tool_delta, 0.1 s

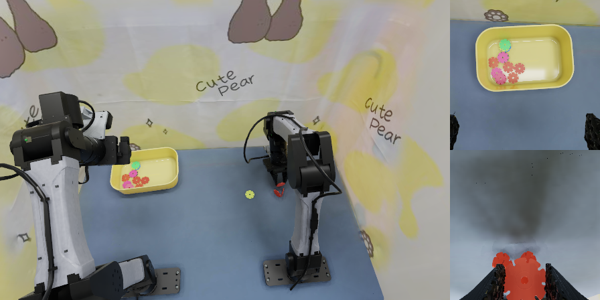R 199 801 398, 14 89 -43, 98 -7 18, 31. L -302 529 344, -3 87 48, 100 -1 7, 94. Camera 841, 0 83 56, 100 0 0

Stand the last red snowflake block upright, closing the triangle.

R501493506503496501496 L500500500
